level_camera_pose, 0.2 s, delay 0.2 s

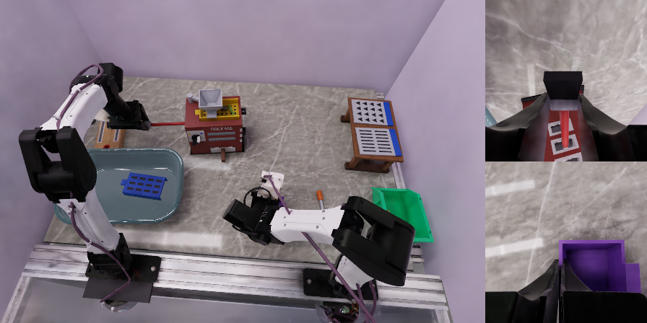R 77 816 322, 21 54 82, 97 0 -24, 3. L -322 733 559, -2 96 27, -6 -27 96, 25. Camera 849, 1 87 50, 100 -1 0
R519704330521554582597500476003 L419683390498596527494473596025

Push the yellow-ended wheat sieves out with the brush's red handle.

R519704330521553582597500476022 L422684390498596526494474596000
